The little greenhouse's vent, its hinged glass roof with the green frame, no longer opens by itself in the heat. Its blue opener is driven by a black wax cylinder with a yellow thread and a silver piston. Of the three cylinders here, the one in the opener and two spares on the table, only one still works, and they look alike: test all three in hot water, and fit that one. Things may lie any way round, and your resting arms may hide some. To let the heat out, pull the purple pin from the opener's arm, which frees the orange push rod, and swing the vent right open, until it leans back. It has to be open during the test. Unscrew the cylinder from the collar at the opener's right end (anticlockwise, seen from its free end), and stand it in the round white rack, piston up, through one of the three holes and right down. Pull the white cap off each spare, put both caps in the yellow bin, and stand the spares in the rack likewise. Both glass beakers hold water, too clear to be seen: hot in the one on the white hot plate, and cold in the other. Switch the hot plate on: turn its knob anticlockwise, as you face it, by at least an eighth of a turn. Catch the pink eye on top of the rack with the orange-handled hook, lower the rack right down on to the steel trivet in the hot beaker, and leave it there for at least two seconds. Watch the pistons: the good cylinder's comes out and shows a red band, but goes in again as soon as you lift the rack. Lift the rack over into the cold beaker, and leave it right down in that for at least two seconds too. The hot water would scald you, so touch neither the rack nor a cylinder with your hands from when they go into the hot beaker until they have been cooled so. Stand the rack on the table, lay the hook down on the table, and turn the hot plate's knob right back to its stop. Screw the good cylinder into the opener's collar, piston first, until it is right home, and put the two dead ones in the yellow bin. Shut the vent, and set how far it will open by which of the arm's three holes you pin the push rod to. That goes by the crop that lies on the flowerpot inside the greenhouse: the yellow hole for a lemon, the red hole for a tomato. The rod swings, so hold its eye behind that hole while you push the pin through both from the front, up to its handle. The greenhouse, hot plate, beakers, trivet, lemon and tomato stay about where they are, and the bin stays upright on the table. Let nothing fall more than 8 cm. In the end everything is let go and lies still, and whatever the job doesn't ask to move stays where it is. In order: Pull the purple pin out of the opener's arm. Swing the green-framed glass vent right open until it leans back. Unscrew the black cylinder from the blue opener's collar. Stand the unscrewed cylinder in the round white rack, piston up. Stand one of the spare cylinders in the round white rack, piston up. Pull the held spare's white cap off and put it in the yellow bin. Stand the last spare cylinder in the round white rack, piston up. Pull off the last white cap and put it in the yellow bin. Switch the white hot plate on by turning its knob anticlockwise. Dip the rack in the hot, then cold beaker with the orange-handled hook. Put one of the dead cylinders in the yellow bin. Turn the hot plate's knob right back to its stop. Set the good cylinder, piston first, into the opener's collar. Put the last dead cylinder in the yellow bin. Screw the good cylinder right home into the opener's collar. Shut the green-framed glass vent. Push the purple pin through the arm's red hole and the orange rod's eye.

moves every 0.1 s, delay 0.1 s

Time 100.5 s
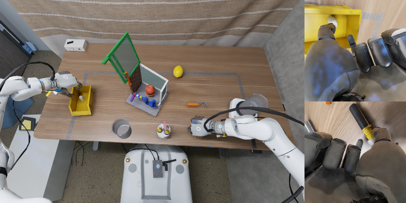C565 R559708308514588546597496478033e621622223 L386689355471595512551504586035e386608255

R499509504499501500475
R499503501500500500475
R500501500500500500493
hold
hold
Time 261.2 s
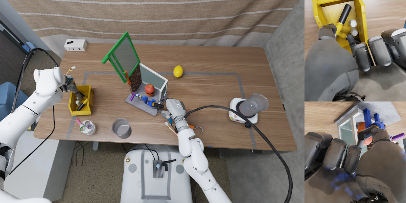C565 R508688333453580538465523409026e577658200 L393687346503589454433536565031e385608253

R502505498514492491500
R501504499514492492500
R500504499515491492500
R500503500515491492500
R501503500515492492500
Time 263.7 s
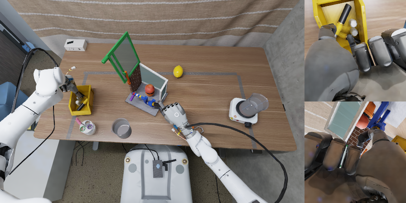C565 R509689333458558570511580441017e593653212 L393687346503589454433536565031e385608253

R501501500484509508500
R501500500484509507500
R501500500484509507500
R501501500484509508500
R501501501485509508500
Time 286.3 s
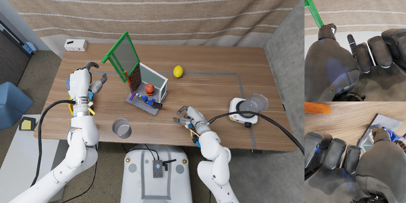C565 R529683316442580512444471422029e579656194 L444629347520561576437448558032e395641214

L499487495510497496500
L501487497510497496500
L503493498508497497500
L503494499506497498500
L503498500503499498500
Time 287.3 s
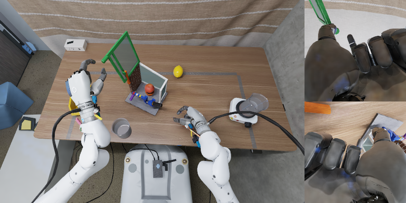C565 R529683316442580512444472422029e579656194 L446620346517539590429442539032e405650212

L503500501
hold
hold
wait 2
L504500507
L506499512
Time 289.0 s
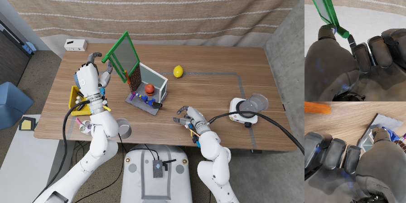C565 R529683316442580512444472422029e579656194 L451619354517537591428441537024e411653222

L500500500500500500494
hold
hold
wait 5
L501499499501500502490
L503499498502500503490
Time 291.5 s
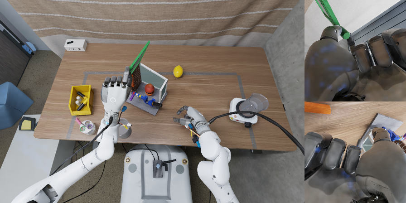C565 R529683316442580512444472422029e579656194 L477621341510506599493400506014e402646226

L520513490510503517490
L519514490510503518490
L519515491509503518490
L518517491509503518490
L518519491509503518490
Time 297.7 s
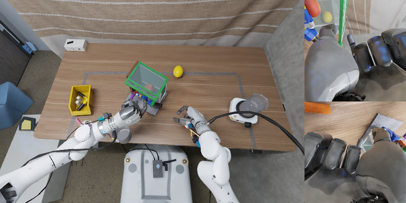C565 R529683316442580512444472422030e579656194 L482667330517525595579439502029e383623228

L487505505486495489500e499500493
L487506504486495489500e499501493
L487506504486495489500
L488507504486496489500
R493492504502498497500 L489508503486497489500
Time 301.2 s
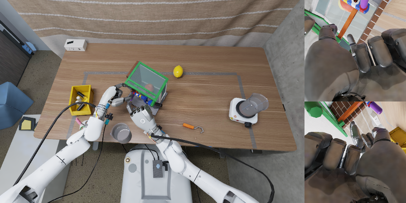C565 R473679328469542585529589466030e579659222 L470674346584546530468495595029e392637223

R493519517506497494500
R494515515504497495500
R495510509502498497500
R497506509502499497500
R497506508502499498500
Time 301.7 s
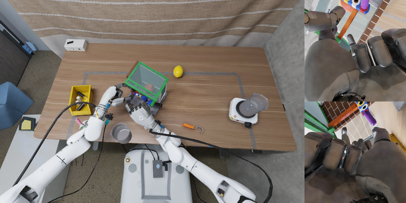C565 R471686335469539587539589474030e574659230 L471674346584546530469496595029e392637223

R498504508501499498500
R498504507
R498504506501499499500
R498505506501499499500
R498505507501499498500
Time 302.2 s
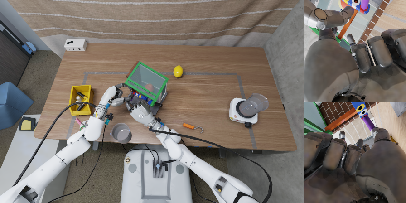C565 R471689338469538587542588477030e573658233 L471674346584546530469496595029e392637223

R497502504
R498500501
R497500499
R498500499
R498500499
R498500499
R498500499
hold
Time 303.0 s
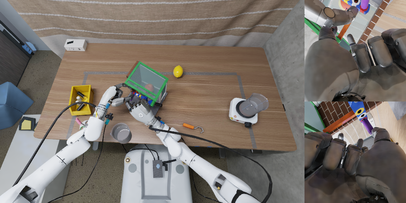C565 R470689340469538587543587478030e572658235 L471674346584546530469496595029e392637223

hold
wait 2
R497503506
R494507512
R493508516
R493508517
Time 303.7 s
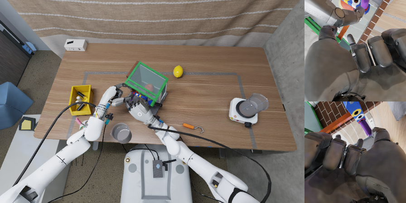C565 R468691342468537587543588478030e569658237 L471674346584546530469496595029e392637223

R496505511500500500476
R499502505500500500476
R501501501500500500495
hold
hold
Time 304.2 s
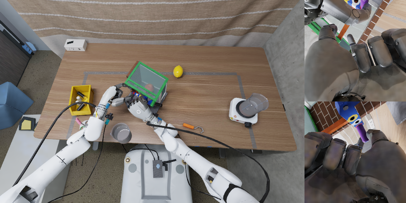C565 R467693346468537587543588478010e565657240 L471674346584546530469496595029e392637223

hold
R498499497
R497499494
R495499490 L504502505
R495499489 L509503511
R496499492 L512504513501500501500
R498500496 L511504512
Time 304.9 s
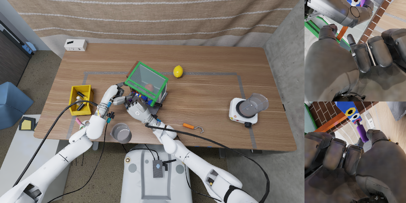C565 R466692343469537587543588478010e565658239 L473675349584546530468496595029e394639225

R499500498 L507504508
R499500498 L506503506
R499500498 L505503505
L506503505
L505504505
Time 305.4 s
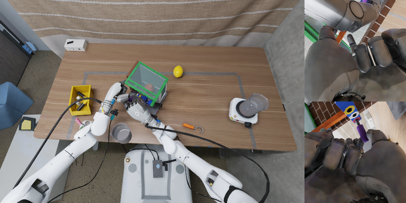C565 R465692343468537587543588478010e565658238 L476676353584545530468495595029e397642228

L504503504
L502503502499500501479
L501503501499500501479
L502501500
L502501499
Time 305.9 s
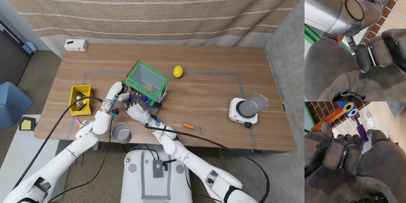C565 R465692342468537587543588478010e565658238 L477676354583546530468495595010e398643230

L502501499
L502501499
L499502501500500501500
L496502502501500502500
L497502502
L497502502
L497502501
L497502501
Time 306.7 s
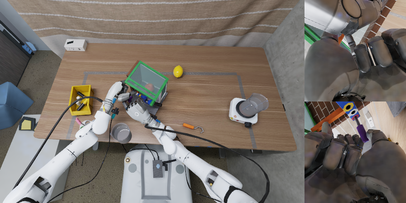C565 R465692342468537587543588478010e565658238 L477676355583547530469494595010e398642230

L497502501
L498502501
L498502501
L498502501
L498502501
L498502501
L498502501
L498502501
L498502501
L498502501
L498502501499499500514
L498502501499499500514
L499501501500500500506
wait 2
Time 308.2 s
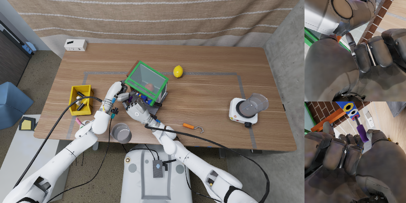C565 R465692342468537587543588478010e565658238 L476677355583547531468494595018e398642230

hold
L504499499
L507499499
L508500499
L509501499
L506502499500501500486
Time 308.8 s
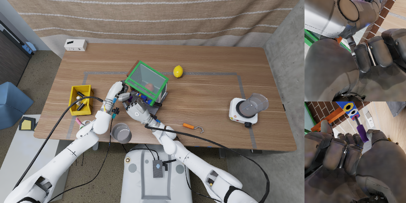C565 R465692342468537587543588478010e565658238 L477677355583547531468494595018e399643230

L503502499500501500486
L501502499
L501502499
L501502499
L499502500
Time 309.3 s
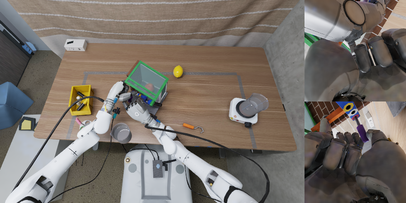C565 R465692342468537587543588478010e565658238 L478677355583547531469493595011e399643231

L497501501
L495501502
L494501503
L494501503
L494501503
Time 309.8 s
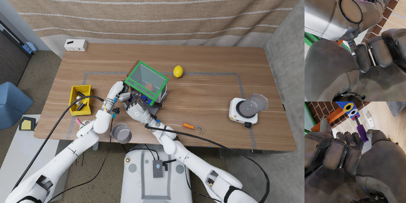C565 R465692342468537587543588478010e565658238 L478677355583547530470493595011e399643231

L494501502
L494501502
L495501502
L495501502
L495501502
L495501502
L495501502
L495501502
L495501502
L495501502
L495501502
L496501502500496500500
L497500502500494500500
L496500502500492500500
L495501502500492500500
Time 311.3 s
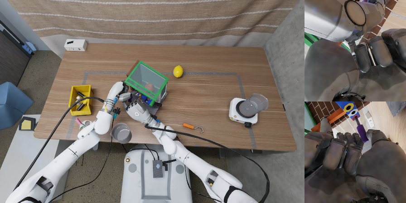C565 R465692342468537587543588478010e565658238 L478677356582546533466494594010e400644230

L495501502500495500500
L495501502
L495501502
L495501502
L495501502
L495501502
L495501502
L495501502
L495501502
L495501502
L496501502
L496501502
L495501502
L496500502
L496500502
L494500502
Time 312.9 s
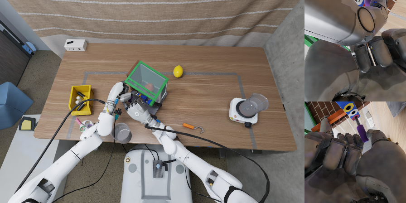C565 R465692342468537587543588478010e565658238 L477677356581546537461494592010e400645229

L493500503
L493500503
L493500503
L493500503
L494500503
L494500503
L494500503
L494500503
L494500503
L494500503
L494500503
L494500503
L494500503
L494500503
L496501502501497502500
L498501501503496503500
L498501501503495503500
L497502501503495503500
L498502500502497502500
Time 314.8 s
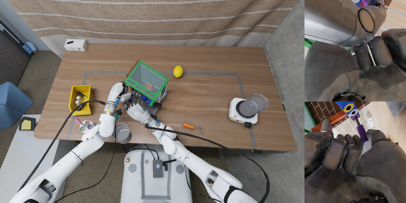C565 R465692342468537587543588478010e565658238 L477677356577548543457489590010e401645228

L499502500
L499502500
L499502499
L499502499
L499502500
L499502500
L499502499
L499502499
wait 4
R501500502
R502501504
R502501506
R503500507
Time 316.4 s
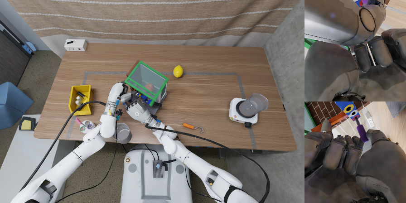C565 R465693343468537587543588478010e565658239 L476677356576548544456487589009e402646228

R503499507
R503499507
R503499507
R503499506
R503499505
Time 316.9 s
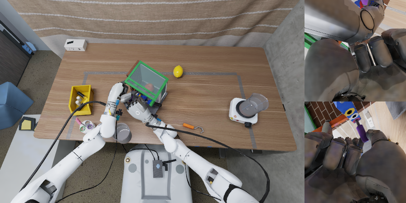C565 R466693344467537587543588479010e565657240 L476677356576548544456487589009e402646228

R503499505
R503499505
R503499505
R503499504
R503499504
R503498504
R503498504
R503499503
R503499503
R503499503
R503499503
R503499503
R503499503
R503499503
R502499502 L499502499499500500505
R500500502 L499502499499500500505
R501500503
R501500503
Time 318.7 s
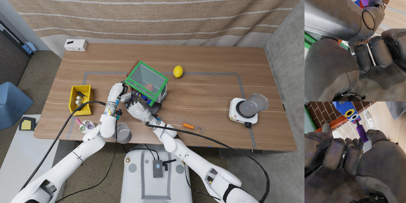C565 R466693345468538587543588478010e564657240 L476677356576548544456487589010e402646228

R501500503
hold
hold
hold
R499500498
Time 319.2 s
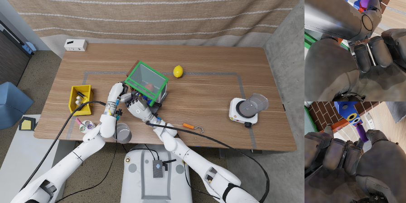C565 R466693346468537587543588478010e564657241 L476677356576548544456487589011e402646228

R499500498
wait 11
R500500501
R501500503
R502500504
R503500505
R502500505
R502500505
R502500505
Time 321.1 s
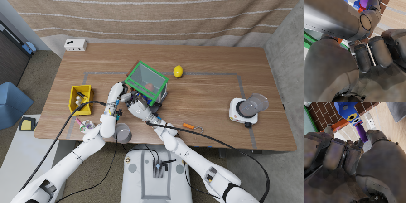C565 R466693346467537587543588479009e564657241 L476677356576548544456487589011e401646228

R502500505
R503500505
R503500505
R502499504
R502499504
R502499504
R502499504
R502499503
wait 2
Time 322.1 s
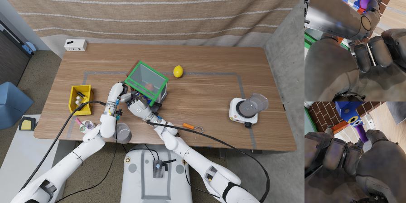C565 R467693347468537587543588478009e564657242 L476677356576548544456487589011e401646228

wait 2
L500502499500500500509
L500502499500500500509
hold
L504498499
L504498499
L503498499
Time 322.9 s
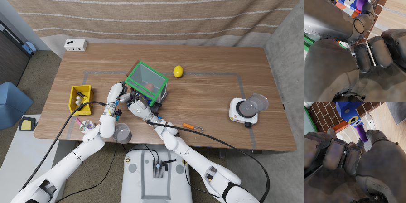C565 R467693347468537587543588478009e564657242 L475678357575549545455487589017e401646228

L502498499
L502499499
hold
hold
L487498496
L473496491
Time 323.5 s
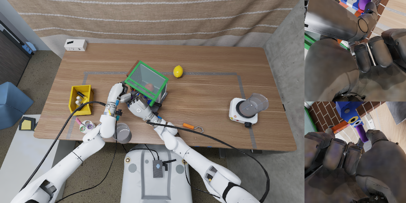C565 R467693347468537587543588478009e564657242 L475677356576548544456487589017e401645227

L464496489
L464496489
L470486489500497501540
L476477489500495501540
R500500500500500500522 L478473488501496500519
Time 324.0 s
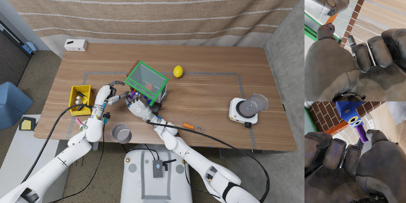C565 R467693347468537587543588478009e564657242 L461673351574548546454488588046e392637221

R500500500500500500522 L475475487502497500500
R499501498500499500510 L472478488502497501500
R495503494 L475478485502500499500
R496503495 L477478482501502497500
R496502496 L486488489
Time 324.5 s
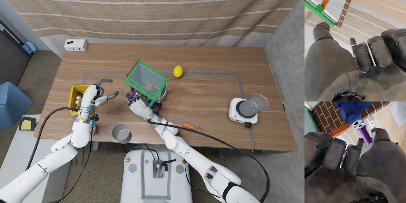C565 R468692348469537587543588478026e564657242 L449661344574545550451487586057e384626215

R497501498 L495497496e499497494
R495499491 Le503506495
R493496484
R492497479
R493499478
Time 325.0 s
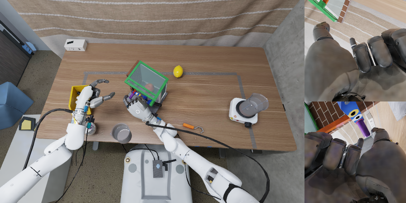C565 R466692344468537587543588479026e566657240 L446659342575545549451487586057e382622212

R500490477500496498509
R507481476500491496509 Le504507495
R512476476502489494500 Le504508494
R510475473503489494500
R509474471503489494500
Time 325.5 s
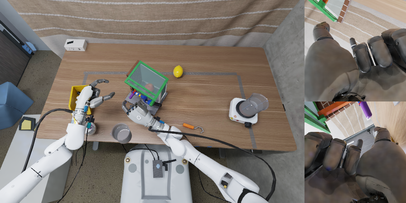C565 R467685333460539583551585485034e579655236 L446659343575545549451487586057e383624211

R505484482502493496500
R505487481502493496500
R506486473502491494500
R507483468503490493500
R504488479502494496500
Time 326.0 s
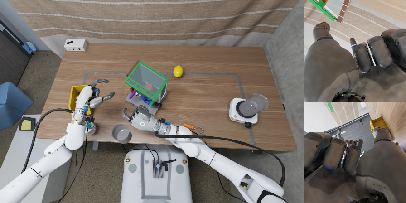C565 R470678320452541578560580496034e594649235 L446659343575545549451487586057e383624211

R504492477502494496500
R506495470503492493500
R507495464503491492500 Le503505497
R504496476502495495500 Le503505497
R503499475502495495500
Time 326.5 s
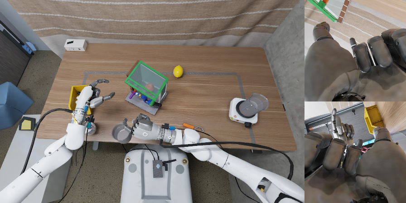C565 R472674306447543573568573507034e604642234 L446659343575545549451487586057e384625210

R505504468503494493500
R506507462503493492500
R504505474501496495500
R503509476502497495500
R503515471504497493500
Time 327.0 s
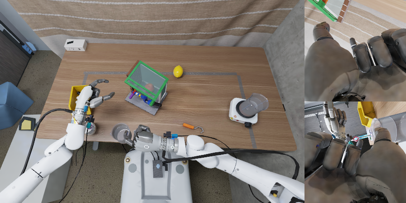C565 R474676293445545571575564517034e610637231 L446659343575545549451487586057e384625210

R503519465503496492500
R501512475501497495500
R498517482502499495500
R495526483504500493500
R491532478503500492500
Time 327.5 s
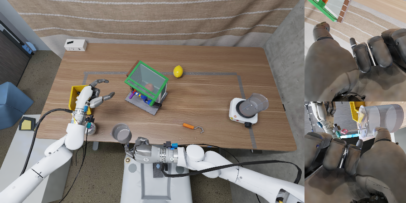C565 R475684282448546572581553525034e612636228 L446659343575545549451487586057e384625210

R493520485501500495500
R488519493500501496500
R484523500502502495500
R483523498502502496500
R486518498501502497500
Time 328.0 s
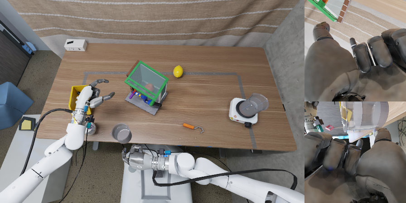C565 R470697278454548575587543525034e606642226 L446659343575545549451487586057e384625210

R491513498
R491510499500501499500
R492509501501501499500
R491507501500501499500
R493507501
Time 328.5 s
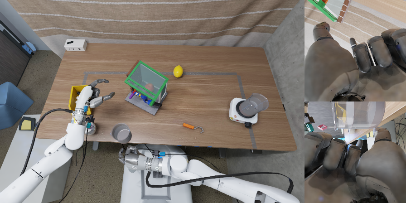C565 R465702278458548577589540524034e601647226 L446659343575545549451487586057e384625210

R493505501501501499500
R494505502
R494505501
R495505501500501499500
R496502501
